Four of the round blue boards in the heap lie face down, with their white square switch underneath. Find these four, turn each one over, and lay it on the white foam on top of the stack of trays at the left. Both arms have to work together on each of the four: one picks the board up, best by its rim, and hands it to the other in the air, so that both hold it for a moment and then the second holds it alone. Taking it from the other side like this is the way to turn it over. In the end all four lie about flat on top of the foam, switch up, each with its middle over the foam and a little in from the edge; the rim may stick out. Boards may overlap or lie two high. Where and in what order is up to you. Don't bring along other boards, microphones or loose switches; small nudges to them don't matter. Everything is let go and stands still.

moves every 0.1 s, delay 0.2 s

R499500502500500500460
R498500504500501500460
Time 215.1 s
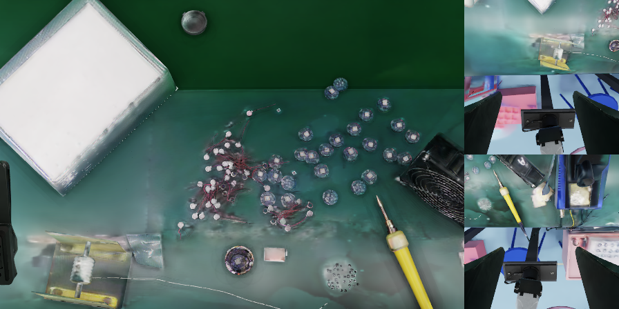C573 R585661277501589546600499499087 L438663278502588547600498500087

R494501510500502500463
R490502516500502500484
R486505525501503500491
R484506533502505500500
R481509536502505500500
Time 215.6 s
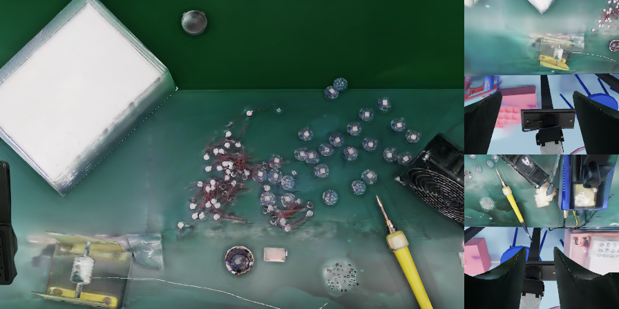C573 R583663280500590544600500500033 L438663278502588547600498500087

R481511538502506500500
R485508531503506500500
R486509530503506499500
R485510532503506499500
R483514533502505499500
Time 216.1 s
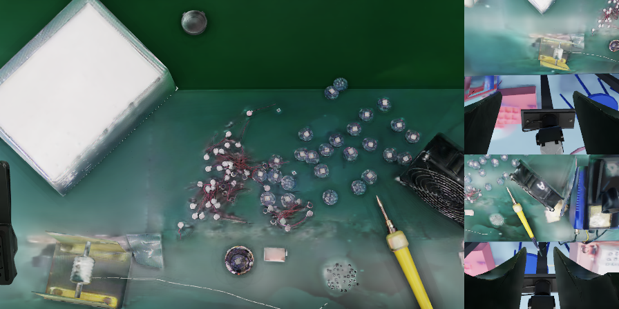C573 R574670293501590543600500497033 L438663278502588547600498500087

R483517534502505500500
R483515535503505500500
R482516535503505500500
R487510525502504499500
R487508526503504499500
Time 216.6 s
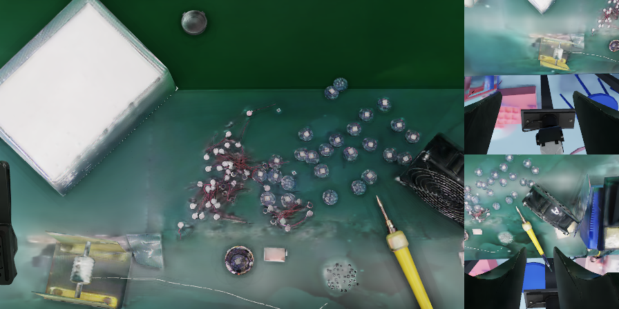C573 R567678304503591542600500494033 L438663278502588547600498500087

R486507531505504499500
R482512538506504500500
R486510528504503500500
R486511528503504500500
R485510532505504500500
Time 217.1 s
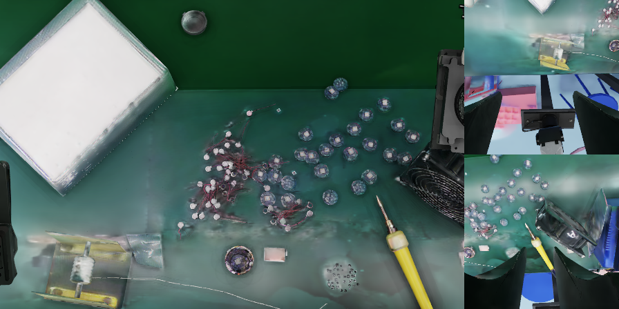C573 R561687313504591541600499492033 L438663278502588547600498500087

R481515538505504500500
R486512527503503499500
R486512528504503499500
R485511532505503500500
R482515537505504500500
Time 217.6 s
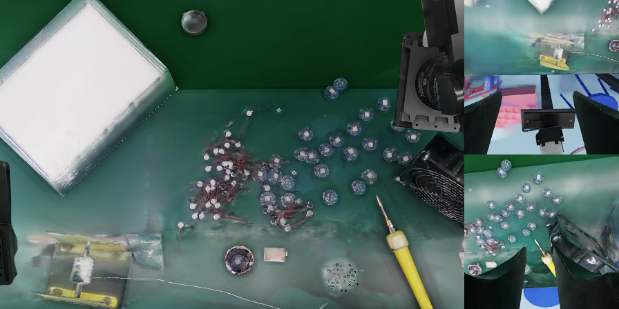C573 R555696322505592540599499490033 L438663278502588547600498500087

R481522536504504500500
R481525535504504500500
R482521532504504500500
R483520532504504500500
R483521533505504500500
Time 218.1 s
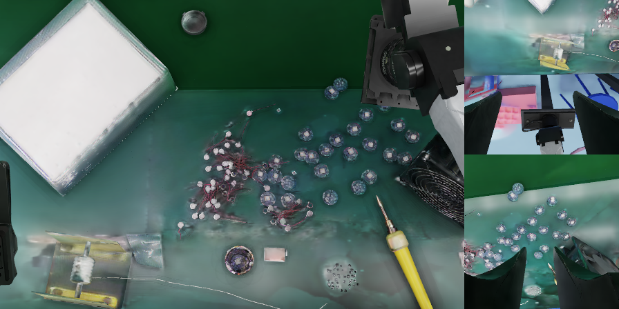C573 R548707333506591540599499487033 L438663278502588547600498500087

R486518528504504500500
R487519525504504500500
R488517523504503499500
R489515521504503499500
R491514517504503499500
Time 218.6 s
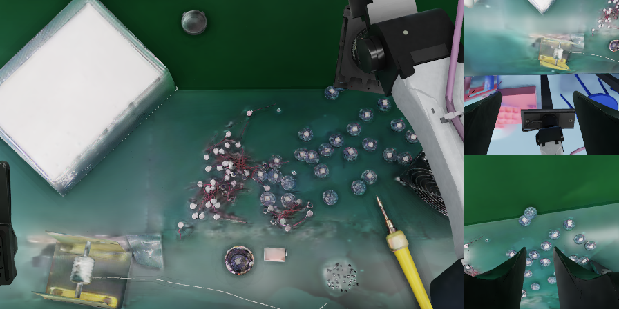C573 R543718342507591540599499484033 L438663278502588547600498500087

R493512513503503500500
R495509513504503500500
R495507513504503500500
R495504511504502500500
R496504510504503500500
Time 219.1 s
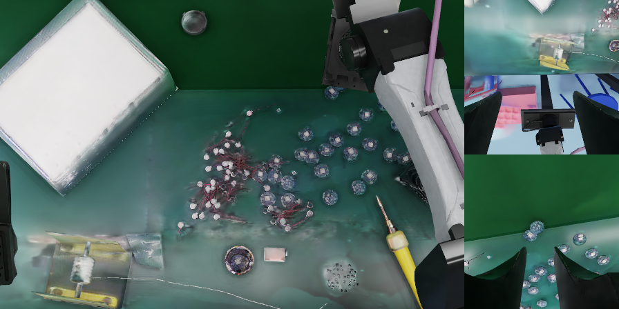C573 R541725345508591540598499482033 L438663278502588547600498500087

R496504509504503499500
R497507506503503499500
R497508504502502499500
R498510501
R499507501500502499500
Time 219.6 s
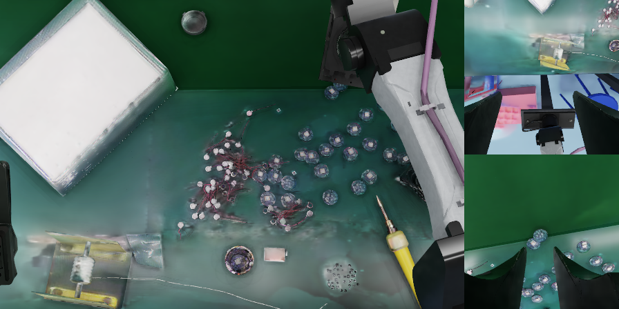C573 R540727347508590542598500480033 L438663278502588547600498500087

R499505501
R498503502
R498503502
R499503502
R499503502
